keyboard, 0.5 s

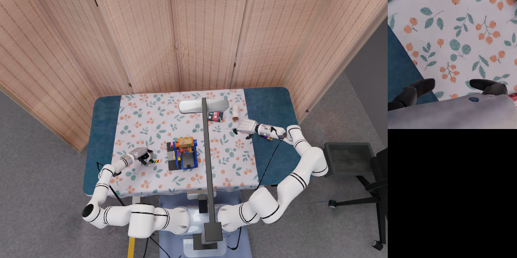R 253 1176 568, -11 98 -16, -88 -2 47, 51, tips -10 91 129, -21 131 150, -26 82 95, -39 82 75, -56 86 66. L -277 1283 456, 76 56 -32, 24 22 95, 13, tips 14 96 110, 38 117 137, 39 81 90, 54 82 79, 65 87 60. Camera 1359, -2 89 46, 100 2 0

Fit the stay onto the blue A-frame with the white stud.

R> x1 L> d24 r9 w8 k12 q13 l11 x13
